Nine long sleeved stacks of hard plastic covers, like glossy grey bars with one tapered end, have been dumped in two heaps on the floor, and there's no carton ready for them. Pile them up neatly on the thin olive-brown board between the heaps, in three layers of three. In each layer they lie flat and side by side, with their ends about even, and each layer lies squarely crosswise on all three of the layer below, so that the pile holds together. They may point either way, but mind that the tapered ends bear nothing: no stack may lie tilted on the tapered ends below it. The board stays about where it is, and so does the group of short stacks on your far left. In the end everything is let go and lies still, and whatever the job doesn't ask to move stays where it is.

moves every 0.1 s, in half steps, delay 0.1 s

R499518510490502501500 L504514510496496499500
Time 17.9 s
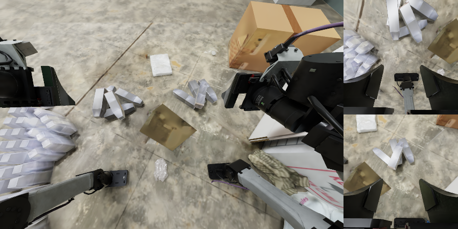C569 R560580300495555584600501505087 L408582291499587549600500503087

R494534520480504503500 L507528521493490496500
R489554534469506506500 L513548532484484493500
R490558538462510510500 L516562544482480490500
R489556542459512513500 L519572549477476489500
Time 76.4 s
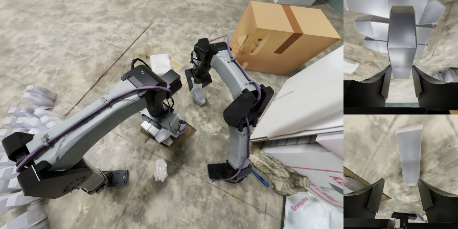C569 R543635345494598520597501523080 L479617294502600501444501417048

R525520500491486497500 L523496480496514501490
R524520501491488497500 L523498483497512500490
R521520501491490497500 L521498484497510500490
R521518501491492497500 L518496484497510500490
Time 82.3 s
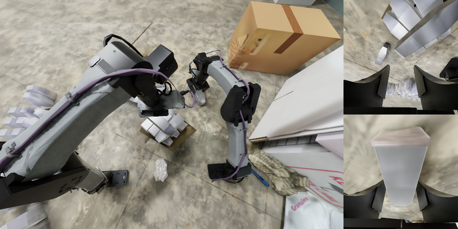C569 R549654347494599511594501535062 L478603298511598518505517402058

R497468514511500503479 L470532524489444500506
R497466511509500503488 L470532524489444500505
R499468507507500501487 L472532526489444500500
R499456504504500501487 L470532524489444500500
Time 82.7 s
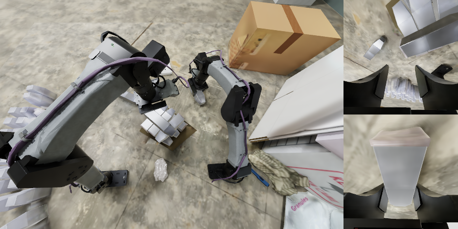C569 R549654347494599512594501535049 L473606302508598518532514406064

R500448500 L470532524490444499500
R491436497503498500490 L469534523490444501500
R484428485503496500490 L470534524492444500500
R467428465500490500490 L472534526492446500500
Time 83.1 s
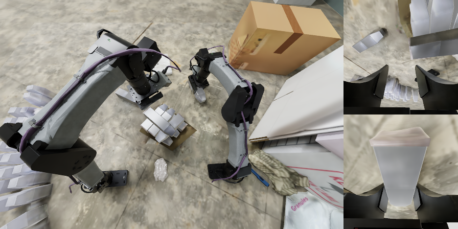C569 R549648349493598516594501535049 L467609306505598517557511419064

R450432448500486500490 L473532524492446500500
R449450449499486499490 L483528520492458500500
R447464439494484497490 L485526516492464500505
R452474435491484497490 L483526514492466500505
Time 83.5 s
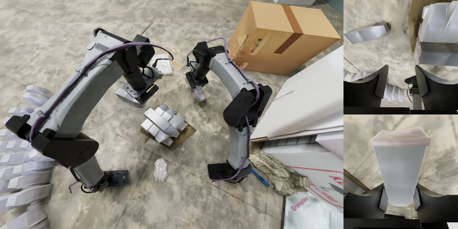C569 R542638345491598520591500541049 L464612310503599517575509435065

R454476427489484494490 L480528514492464500500
R450468422490484496490 L479528516492462500500
R447462423491482497490 L479530516492462500500
R449460421493482496490 L480530517492462500500
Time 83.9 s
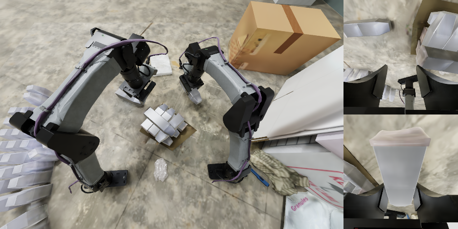C569 R533633337490598517587501549049 L461613313501599516586507449069

R467472439491488494490 L486526511493472501500
R467476439491490494490 L487526513493472501500
R466478435490488493490 L486526514493470501500
R459470428491486494490 L482528518493466501500
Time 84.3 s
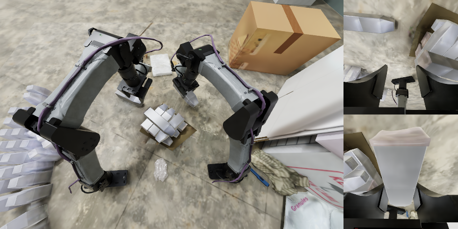C569 R525628329488598516582501557049 L459615315500599515592506462069

R467470439493490496490 L483528511493474501500
R467466439493490496490 L482528510493472501500
R467464439494490494490 L483528511492470500500
R456460434494488494490 L480532514492466500500
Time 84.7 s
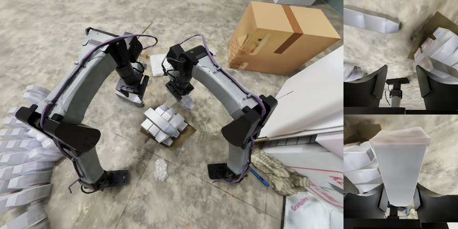C569 R517625321488598513576501564049 L456616317499599515597505476069

R466464449496492496490 L483530514493474501500
R460460449499492499490 L482530513493470501505
R460462452499492499490 L483530517494466500505
R460462452500492497490 L482530518494466500500
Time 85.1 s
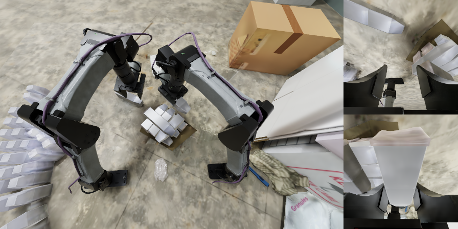C569 R509620313486598512571501570049 L454618319497599514599504490072

R456480454501490499490 L476534524494458500500
R456508454500490497490 L473536527494454500500
R480518466497496494490 L470538530494448500500
R496512482497500494490 L469538531494444500500
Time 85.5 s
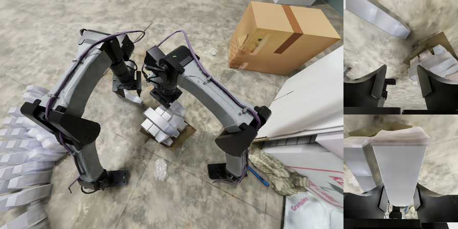C569 R502617306485598511565501576049 L450620322496599513599503510073

L468538530496444499500
R500496503 L469538526494444497500
R501496504 L468538524494444497505
R501496504 L469540528496442499505
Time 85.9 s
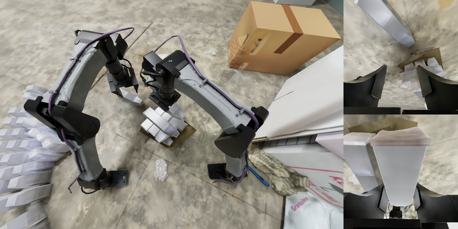C569 R501618304486599510565502576049 L445623327494599512593501537074

R501496504 L472542531496442499505
R501496504 L472542531496442499500
R501496504 L472544531496442499500
R500496503 L472546528496442499500
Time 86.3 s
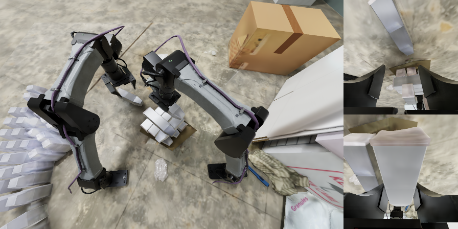C569 R501618304486599510565502576049 L441625331492599511581500558079

R500496503 L473548530496444499500
R500496503 L478546528499450499500
R501498501 L483544528500458500500
R501498501 L487544521499468501500
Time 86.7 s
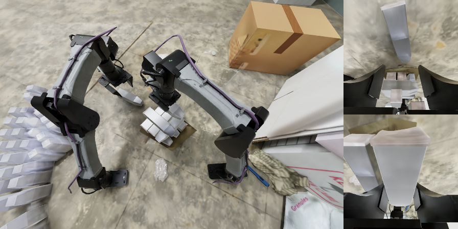C569 R501618305486598511566501575049 L437629335491599509561499580079

L490550513496478501500
L490556507493484501500
L489558503492486500500
L489552503493486501500
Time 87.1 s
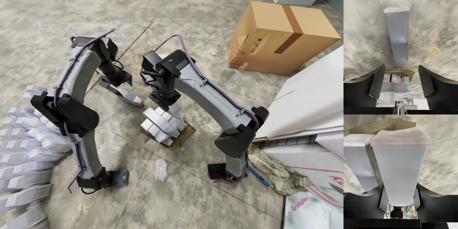C569 R501618305486598511566501575049 L437631337490599509552498585079

L489548503494488500500
L490540504494490500500
L493532504496494501500
L493526504
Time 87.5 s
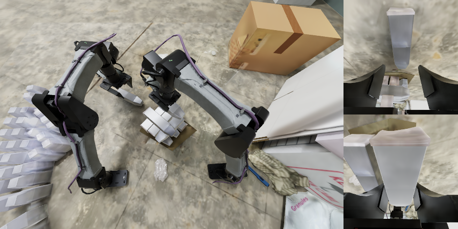C569 R501618305486598511566501575049 L436635337490599506548499588079

L494526503
L494526503
L494526503
L496526501
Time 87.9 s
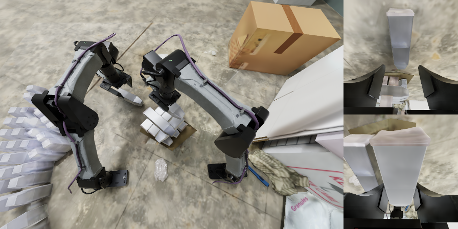C569 R501618305486598511566501575049 L435635337490599507547499588079

L496524499
L497516497
L499508499
hold
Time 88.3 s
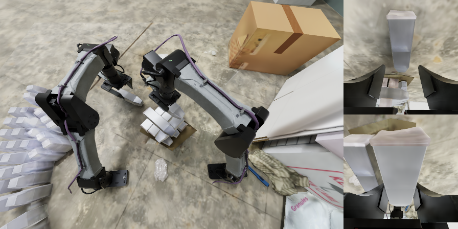C569 R501618305486598511566501575049 L435638337489599505546501589079

hold
hold
hold
hold
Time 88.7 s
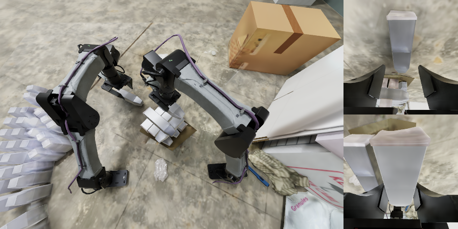C569 R501618305486598511566501575049 L435639337489599504546501589079

R499512496499500499490 L497506506503500494500
R497522494 L496514513504500490500
R500534489497500494490 L496524510506500486500
R501546484494502492490 L500526508504502482500
R497548483494502492490 L510526504503504480500
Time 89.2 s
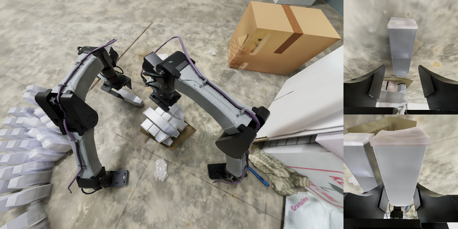C569 R502619304487599510566501575049 L432643338490599504544501590079

R494546483496502493490 L516512510507506479500
R489542480 L518516507507506482500
R487536479 L518518501504506484500
R489530480 L517512500504506487500
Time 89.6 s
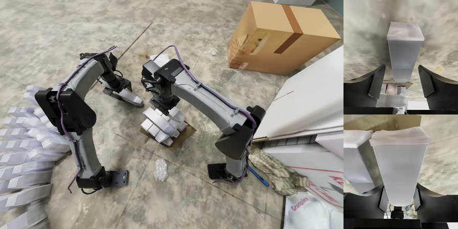C569 R501625302491599508566500575049 L432649338495600503543499590080

R490524482 L516506501506506489500
R493520487 L514498500504506490495
R497516492499502499490 L514490500503506491495
R499516493499502499504 L513482501506506491478
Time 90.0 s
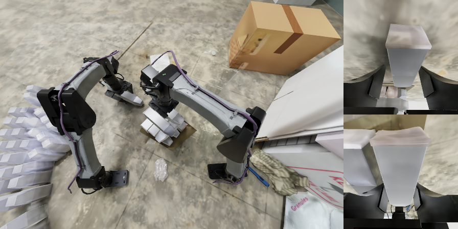C569 R500626300490599508566500576049 L432652337497600502543499590079

R501516493 L513482501504506493481
R500516492 L513482501504506493488
R500514492 L513482499504506493500
R501514493 L511482500504506493500
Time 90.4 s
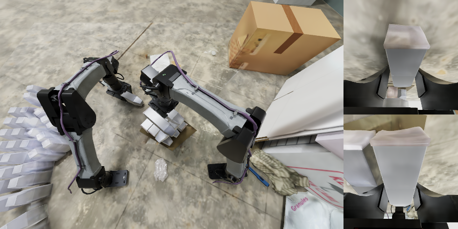C569 R500626300490599508566500575049 L432653338498600503544498590056

R500514492 L508484500503504494500
R501512493497502497514 L507482501504502496480
R499508496499502499507 L503482503504500499480
R499504499 L501484501503500500488
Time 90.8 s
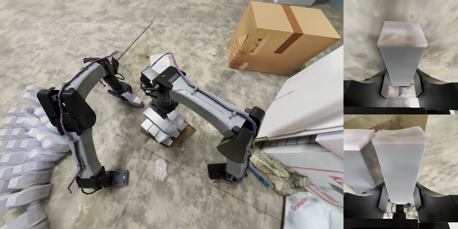C569 R500627299491599508566500575055 L434653337500600503546497589049

R500506497 L500484503503500500488
R501506499 L501486501503500500488
R501506499 L500490500
L500494500
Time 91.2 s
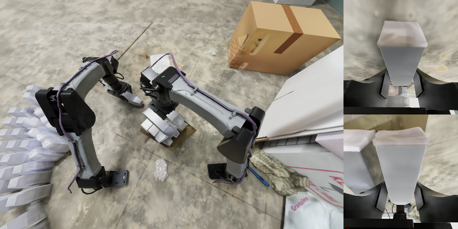C569 R500628299491599508567500575056 L434651338501600504546496589049

R507502499497498497500 L500500497
R513502499 L500504492497500500490
R516484496494498494500 L499490487494500500490
R520464491493500493500 L500474483492500500490
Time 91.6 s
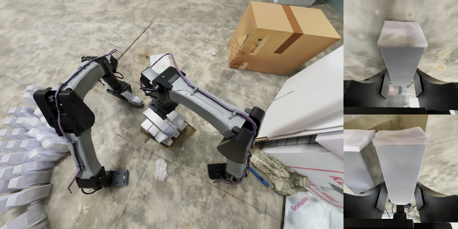C569 R500628299491599508567500575056 L434650337501600504546496589049

R516434496496498496500 L500448486492500500490
R513420499497498497500 L500426489494500500490
R533426501499498499506 L500410492500502500490
R555442504499498496506 L500410483500506500490
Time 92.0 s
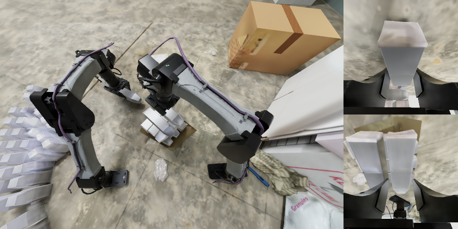C569 R499616300486598512567500575056 L434644338501600505546495589049

R583488501489498486509 L500408480503506500490
R602498511487498485506 L501402484510508499490
R612508512486498483500 L501402487513508499490
R606516509483496483506 L510404479514508497490
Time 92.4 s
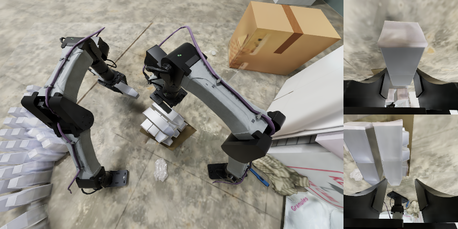C569 R507611302488599512568500574066 L434628338501599511548490587049

R598522507483494483505 L515406470514508497490
R592522504482492485500 L521412462513506499490
R585520502483492486500 L531434446504506499490
R579514502486492489500 L543458433496508499490
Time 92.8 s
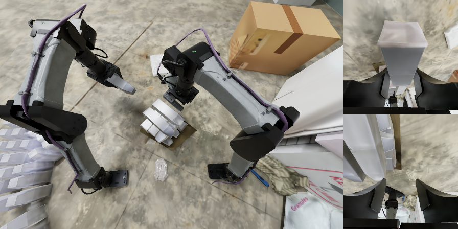C569 R521615305495600506568499573071 L434612335502597523550479584049

R575512498487494490500 L553478426490508499490
R555506495490494493500 L556490423487508499490
R535500496493494496500 L553494423487504499490
R521498496494494497500 L552494425489502500490
